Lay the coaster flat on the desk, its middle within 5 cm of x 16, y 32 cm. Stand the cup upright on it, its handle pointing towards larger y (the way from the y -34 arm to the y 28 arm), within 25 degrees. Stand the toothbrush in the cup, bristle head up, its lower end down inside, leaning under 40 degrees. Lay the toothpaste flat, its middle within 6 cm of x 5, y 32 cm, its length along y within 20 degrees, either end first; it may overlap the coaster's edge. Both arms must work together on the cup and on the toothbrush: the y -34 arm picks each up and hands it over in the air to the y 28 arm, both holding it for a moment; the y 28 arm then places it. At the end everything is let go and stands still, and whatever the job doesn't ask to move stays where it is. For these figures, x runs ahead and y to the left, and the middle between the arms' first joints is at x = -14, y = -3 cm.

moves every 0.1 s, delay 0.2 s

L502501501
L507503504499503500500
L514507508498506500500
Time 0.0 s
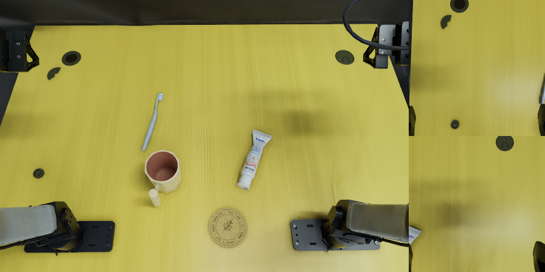C565 R586608342499587549600501500098 L407609340499588547600500502098

L524511513498509500500
L533515517497512499500
L541519518496515500500
L549523518495517500500
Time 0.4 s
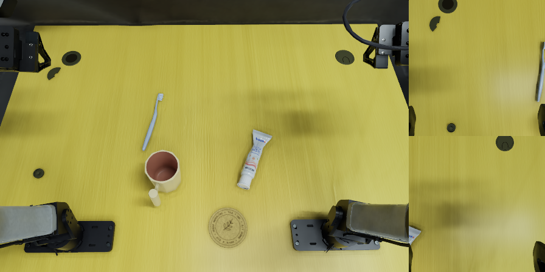C565 R586608342499587549600501500098 L415612343505589545600499492098

L558527515494519501500
L566530510494520501500
L572532503494522502500
L577535495493523503500
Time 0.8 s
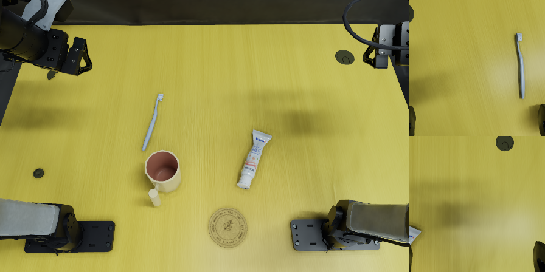C565 R586608342499587549600501500098 L435621348515592537595498468098

L580537487494524504500
L582540477494524505500
L581541466494525505500
L577542457494525506500
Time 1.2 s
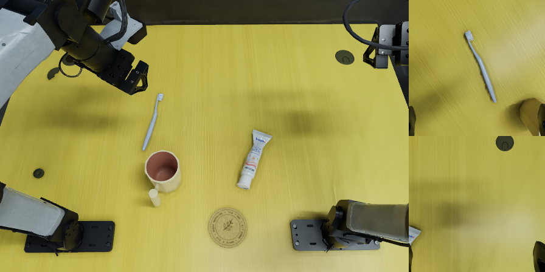C565 R586608342499587549600501500098 L464633344521595524580497440098

L572543448495525507500
L566543441496524507500
L558542435497524507500
L548540433498523507500
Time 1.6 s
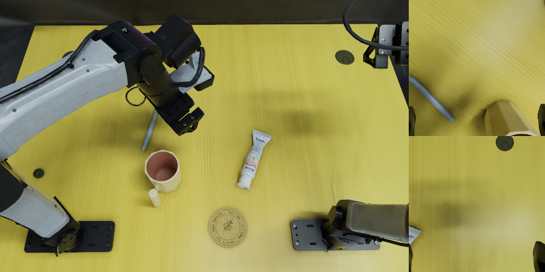C565 R586608342499587549600501500098 L488646329521597511559497419098

L539538432499521507500
L530536434500520507500
L522534437501518507500
L516531443501516506500
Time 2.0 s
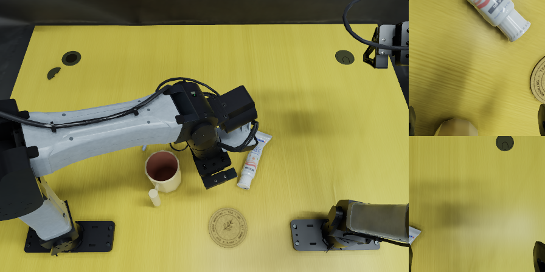C565 R586608342499587549600501500098 L506661302516599502529497404098

L510527451501513505500
L506522461501510504500
L503517472502507503500
L502511483502504502500
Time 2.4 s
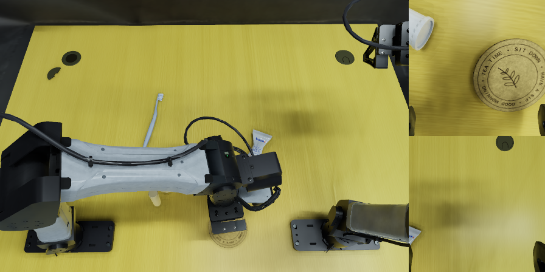C565 R586608342499587549600501500098 L510669283510599499510498401098

L501507493
L501504499
L501504501
L501504501
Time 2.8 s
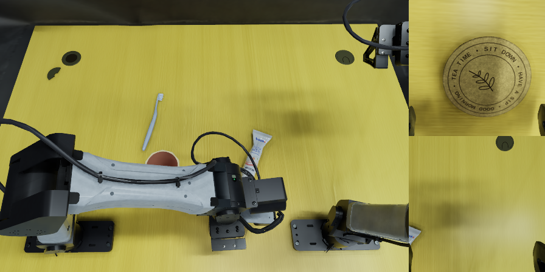C565 R586608342499587549600501500098 L511671278509600499506499400098

L501504501
L501504501
L500503500
hold
hold
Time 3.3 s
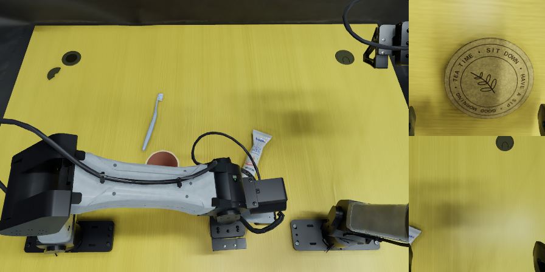C565 R586608342499587549600501500098 L511672279508600500507500400098

hold
hold
L501504498
L501507497
L501510495
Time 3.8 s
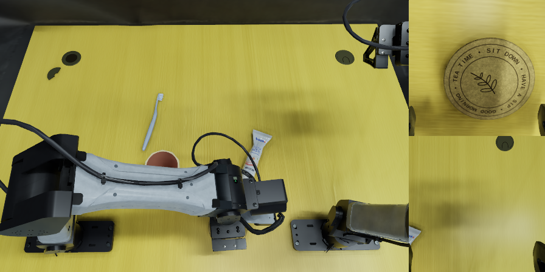C565 R586608342499587549600501500098 L511672279509600501507500400098

L500510495
L501509495
L501508496
L501506497
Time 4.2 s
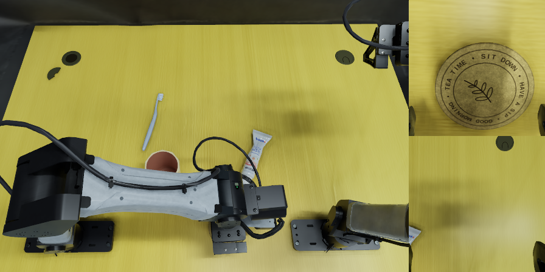C565 R586608342499587549600501500098 L512675277508600500506500400098

L500506497
L500506496
L500506497
L500504498
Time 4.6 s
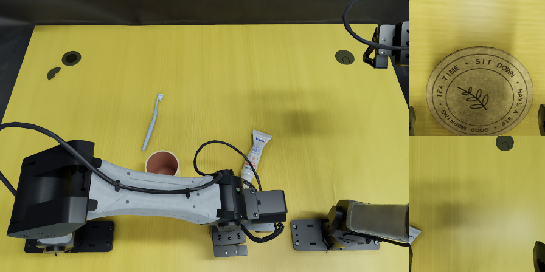C565 R586608342499587549600501500098 L512678276509600501506500400098

hold
hold
hold
hold
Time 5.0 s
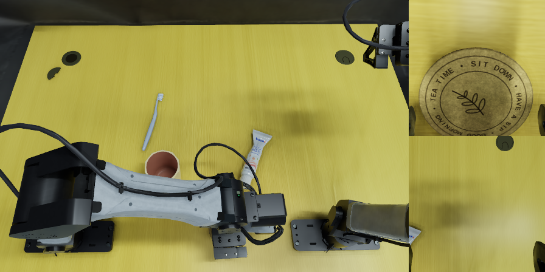C565 R586608342499587549600501500098 L512679275508600501507500400098

L500502500
L500506500
L499507500
L498508500
L498508500
L499507500
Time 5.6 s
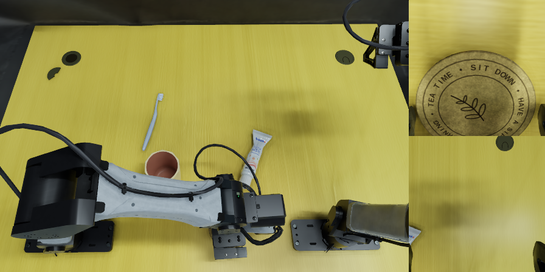C565 R586608342499587549600501500098 L512681275508600501507500400098

L498505500
L498505500
L498505500
L498505500
L498505500
L498505500
L498505500
L498505500
L498505500500500501495
L498505500500500501495
L498505500500500501494
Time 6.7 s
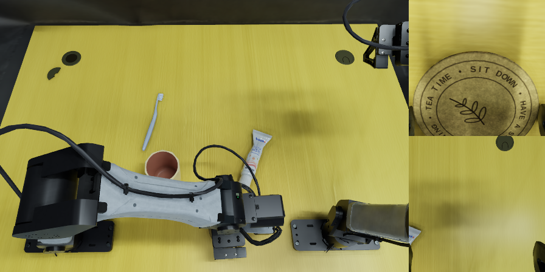C565 R586608342499587549600501500098 L512682275509600500507500400096

L497505500500500501494
L497505500500500501494
L497505500500500502495
L497505501500500502495
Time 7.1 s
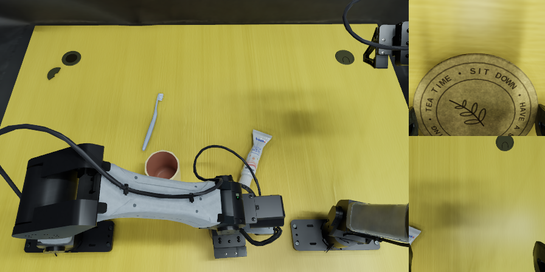C565 R586608342499587549600501500098 L512682275509600500507500400092

L497498501500500501507
L497491501
L494477500
L492462500
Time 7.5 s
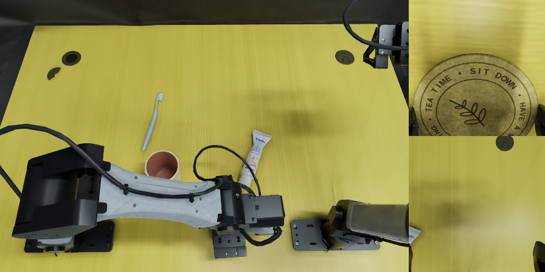C565 R586608342499587549600501500098 L512682275509600500507500400092

L490443500
L493427500500500492500
L491418500500500490500
L488419500500500490500
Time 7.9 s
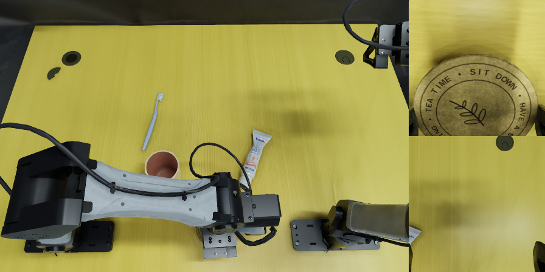C565 R586608342499587549600501500098 L503672275500600500507500400092

L485423500500500491500
L483425500500500491500
L486432500500500491500
L488439500500500491500
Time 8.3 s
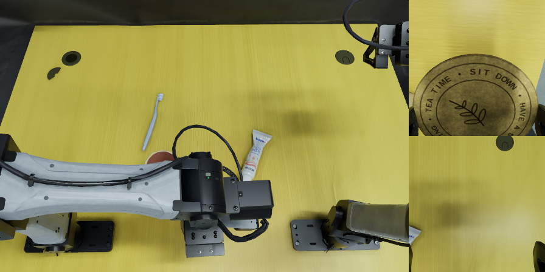C565 R586608342499587549600501500098 L497653274501600500507500400092

L495458500500500492500
L500474500500500493500
L502483500500500494500
L501485501500500495500
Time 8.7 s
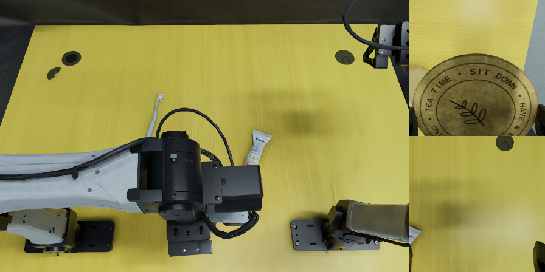C565 R586608342499587549600501500098 L492639274504600500507500400092

L501485500500500495500
L501485500500500495500
L501486500500500495500
L500490500500500496500
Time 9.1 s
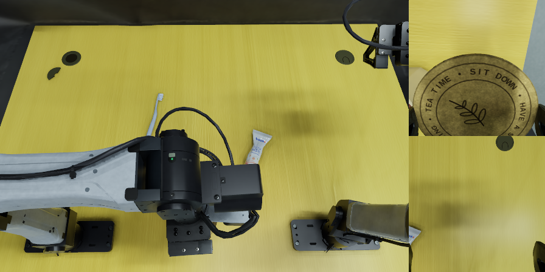C565 R586608342499587549600501500098 L493638274505600500507500400092

L500495500
hold
hold
hold
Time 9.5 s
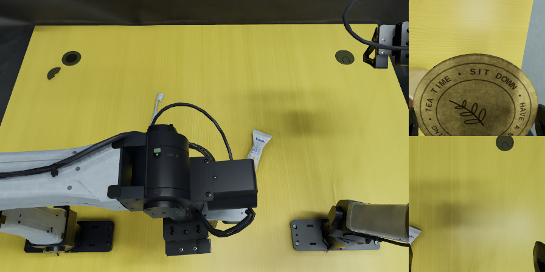C565 R586608342499587549600501500098 L493635274509600500507500400092

L500501503500499501500
L500503509500497501500
L501505518500493500500
L500509531500488501500
L497514542500484501500
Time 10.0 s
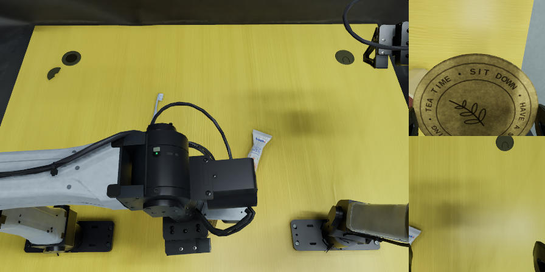C565 R586608342499587549600501500098 L492635275509600501508500400092

L493519550500481501500
L486525556499478503500
L478527561498475504500
L471528564498473504500
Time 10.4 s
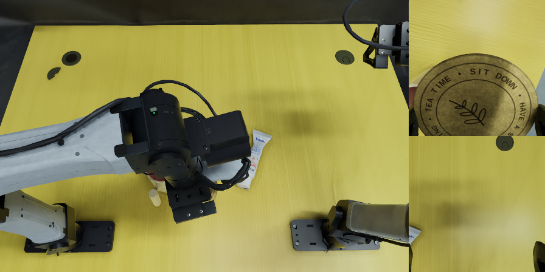C565 R586608342499587549600501500098 L492637290511599503527500404092

L463531565498472504500
L455534564497471504500
L446535562497470504500
L438535557496469504500
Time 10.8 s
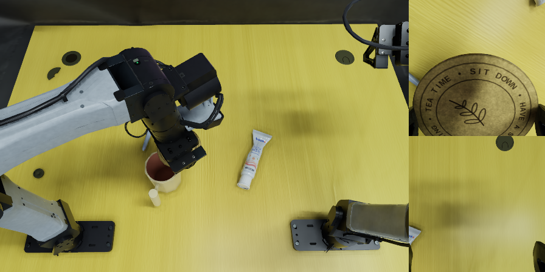C565 R586608342499587549600501500098 L483642313511599507557500418092

L432536551496469504500
L428536543495469503500
L425537534495470503500
L424536525494471502500
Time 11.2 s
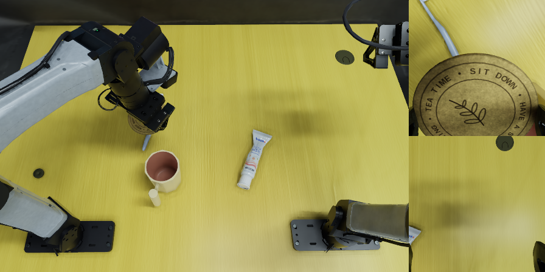C565 R586608342499587549600501500098 L463649335507599511584500446092

L425536516494472502500
L428534509494474501500
L434533501494476501500
L441531496494479500500
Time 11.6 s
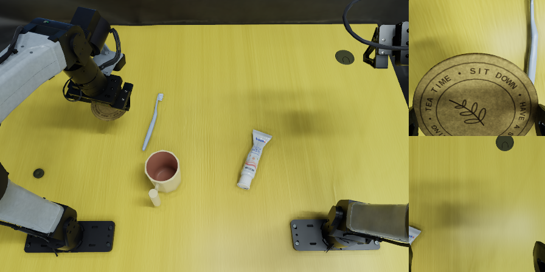C565 R586608342499587549600501500098 L434656346502599513599500483092

L450529491494482500500
L460527489494485500500
L471524488494489500500
L482521489494493499500
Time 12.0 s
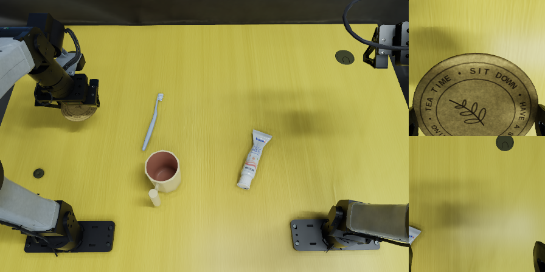C565 R586608342499587549600501500098 L415661347499599513600500507092

L491519491495497499500
L496518492495499499500
L499517491495499499500
L499517491494500499500
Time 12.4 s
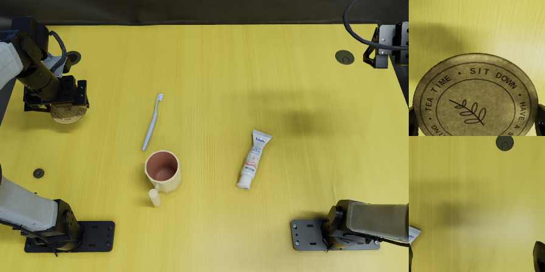C565 R586608342499587549600501500098 L411662347499599513599500512092

L499517491495500499500
L499516491495499499500
L499513493496500499500
L500507497
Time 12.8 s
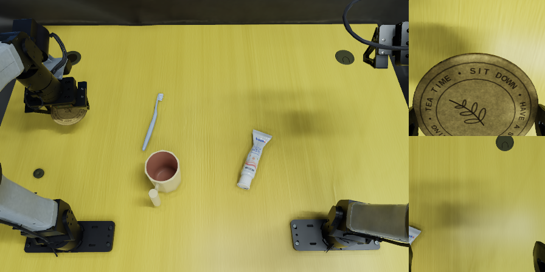C565 R586608342499587549600501500098 L411664345499599510599500513092

L500503499
hold
hold
hold
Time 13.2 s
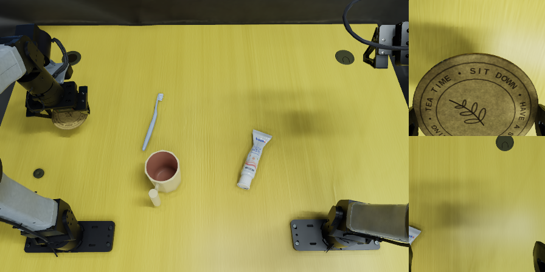C565 R586608342499587549600501500098 L411666344499600509599500513092

L500507500
L500513500
L501522498
L501527498
